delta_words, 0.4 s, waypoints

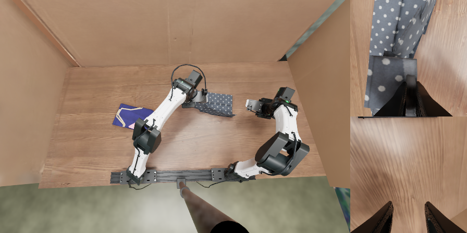R 468 810 334, 7 92 39, 20 -40 90, 39. L 74 777 361, 21 96 18, 5 17 -98, 12. Camera 930, -1 94 33, 100 1 0

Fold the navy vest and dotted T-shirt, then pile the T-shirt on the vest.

R left 1 near 1 tipaway 0 open 1 L right 2 up 7 away 27 tipaway 4 cw 1 tipright 1 close 12
